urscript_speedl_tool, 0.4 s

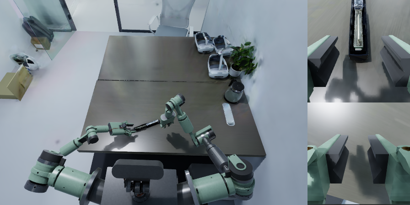R 101 1134 563, 1 99 14, 92 -7 38, 21. L -149 1196 570, 76 58 31, 37 0 -93, 46. Camera 1249, 1 83 56, 100 -1 0

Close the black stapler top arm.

speedl(in_tool([0.000, 0.000, 0.000, 0.00, 0.00, 0.00]), a=5) # right
rq_move(181) # right
speedl(in_tool([-0.044, -0.002, 0.076, 0.00, 0.00, 0.00]), a=5) # left
rq_move(98) # left
